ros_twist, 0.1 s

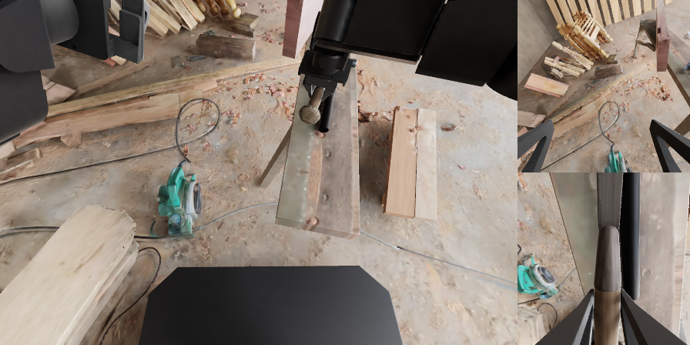R 661 -120 76, 13 -4 -99, -36 -93 -1, 26. L 534 213 340, 95 -4 -32, -14 -94 -30, 99. Base. Camera 216 27 472, 50 0 -87, -1 -100 0

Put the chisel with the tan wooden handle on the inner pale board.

right_twist: {linear: {x: -0.028, y: -0.178, z: 0.090}, angular: {x: -0.05, y: -0.08, z: 0.06}}
right_gripper: {position: 0.000}
left_twist: {linear: {x: 0.000, y: 0.000, z: 0.000}, angular: {x: 0.00, y: 0.00, z: 0.00}}
left_gripper: {position: 0.099}
cmd_vel: {linear: {x: 0.000, y: 0.000}, angular: {z: 0.00}}
